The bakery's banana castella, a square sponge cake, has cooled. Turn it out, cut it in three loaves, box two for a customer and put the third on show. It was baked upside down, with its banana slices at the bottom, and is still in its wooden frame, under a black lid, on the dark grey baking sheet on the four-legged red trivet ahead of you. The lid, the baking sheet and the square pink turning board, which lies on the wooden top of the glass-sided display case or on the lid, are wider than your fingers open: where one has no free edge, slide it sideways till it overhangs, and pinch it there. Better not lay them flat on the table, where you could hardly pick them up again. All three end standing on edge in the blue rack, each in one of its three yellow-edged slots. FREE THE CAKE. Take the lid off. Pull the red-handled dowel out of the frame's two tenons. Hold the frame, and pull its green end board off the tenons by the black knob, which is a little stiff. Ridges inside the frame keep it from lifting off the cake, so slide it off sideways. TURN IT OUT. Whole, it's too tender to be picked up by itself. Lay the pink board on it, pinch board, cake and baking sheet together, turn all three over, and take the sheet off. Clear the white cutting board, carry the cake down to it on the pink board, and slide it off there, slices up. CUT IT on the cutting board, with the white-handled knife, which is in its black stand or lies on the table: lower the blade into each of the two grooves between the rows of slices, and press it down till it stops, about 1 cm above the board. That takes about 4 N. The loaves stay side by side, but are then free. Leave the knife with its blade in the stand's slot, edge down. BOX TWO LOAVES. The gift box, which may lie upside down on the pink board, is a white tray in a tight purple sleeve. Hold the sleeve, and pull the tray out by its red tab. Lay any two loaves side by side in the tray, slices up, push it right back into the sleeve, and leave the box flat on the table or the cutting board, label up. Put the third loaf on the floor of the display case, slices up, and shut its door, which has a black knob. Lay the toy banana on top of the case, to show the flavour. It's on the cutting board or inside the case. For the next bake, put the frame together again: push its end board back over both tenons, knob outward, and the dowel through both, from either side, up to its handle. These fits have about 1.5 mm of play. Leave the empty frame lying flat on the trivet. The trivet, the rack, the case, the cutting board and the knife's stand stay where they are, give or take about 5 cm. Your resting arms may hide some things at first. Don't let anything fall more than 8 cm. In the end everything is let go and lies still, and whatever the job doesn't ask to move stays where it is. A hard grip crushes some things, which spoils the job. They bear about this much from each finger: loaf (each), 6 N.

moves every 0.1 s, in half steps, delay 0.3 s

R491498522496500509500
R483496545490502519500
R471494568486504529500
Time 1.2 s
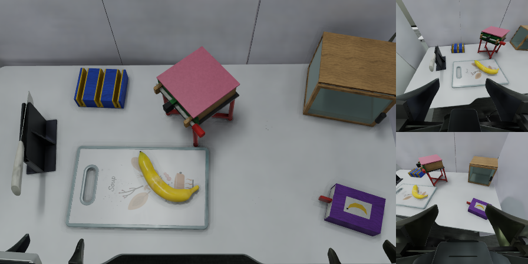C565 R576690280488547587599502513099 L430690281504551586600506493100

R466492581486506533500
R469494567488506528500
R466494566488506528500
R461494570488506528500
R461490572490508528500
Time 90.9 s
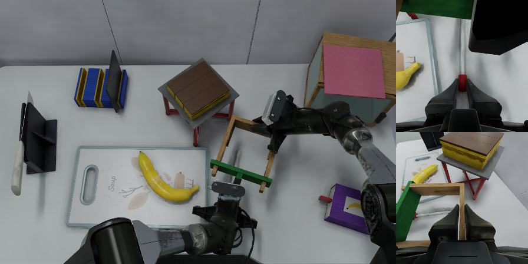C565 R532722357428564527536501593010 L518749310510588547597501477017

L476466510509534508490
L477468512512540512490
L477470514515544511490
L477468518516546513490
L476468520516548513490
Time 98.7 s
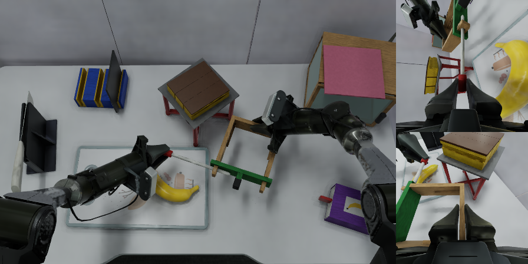C565 R532722357428564527535501593010 L481723340573542553483587455017

L515502495
L517502496
L518502494
L518502494
L518502494
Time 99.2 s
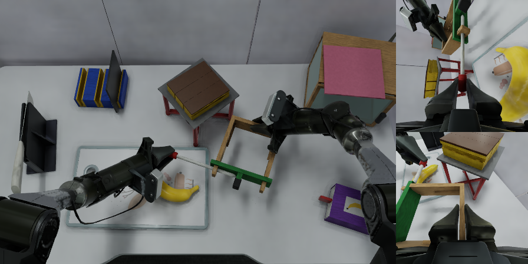C565 R532722357428564527536501593010 L484723339573542553482587455017

L518502494
L518502494
L518502494
L518502494
L518502494
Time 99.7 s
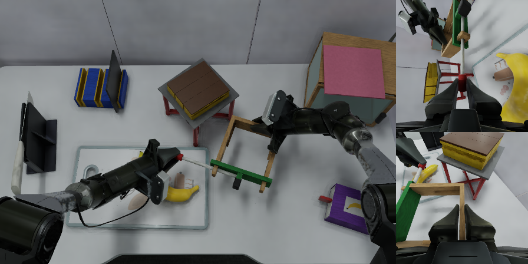C565 R532722357428564527536501593010 L487723338573542553482587455017

L518502494498498499490
L516502494
L518502494
L518502494
L519502495
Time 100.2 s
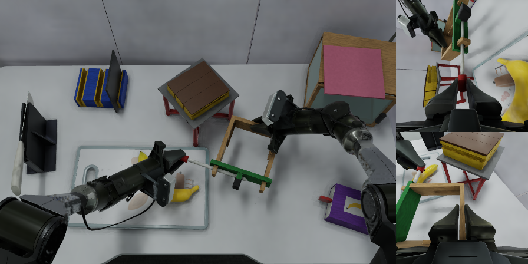C565 R532722357428564527536501593010 L490723336573542553482587455017

L519502495
L520502493
L522502494
L522500494
L522502494
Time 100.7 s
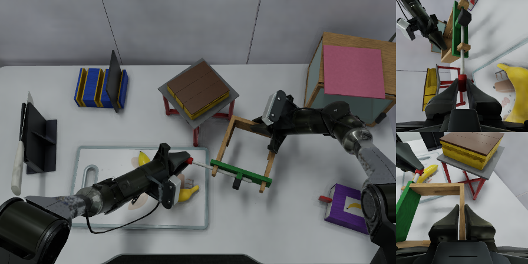C565 R532722357428564527536501593010 L493723335573542553483587454017

L519500497
L513500499
L509502499
L508500501
L508500501
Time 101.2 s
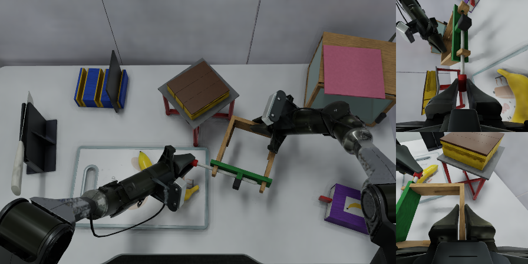C565 R532722357428564527535501594010 L496723334573543554483587454017

L508500501
L506502502
hold
hold
hold
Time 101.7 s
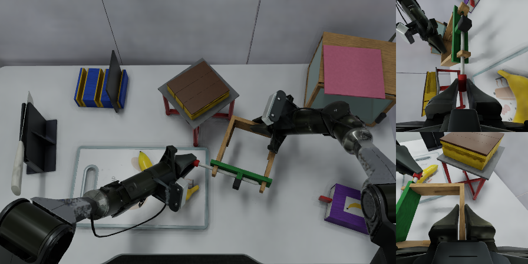C565 R532722357428564527535501593010 L497723334573543553483587454017

hold
L500500500
L501500498
L503502499503498499490
hold
L505500498
L506500496
